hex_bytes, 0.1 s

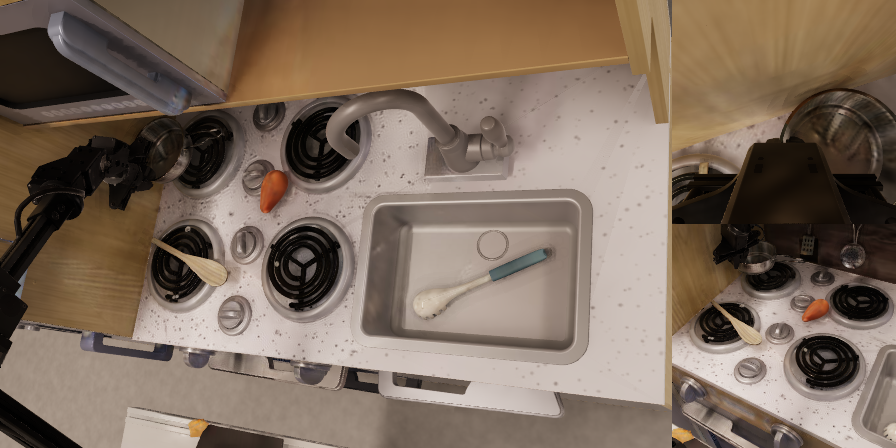R -646 624 337, -38 89 25, 47 -5 88, 5. Camera 767, -46 84 30, 88 48 0

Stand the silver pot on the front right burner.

802805804800800800FFF
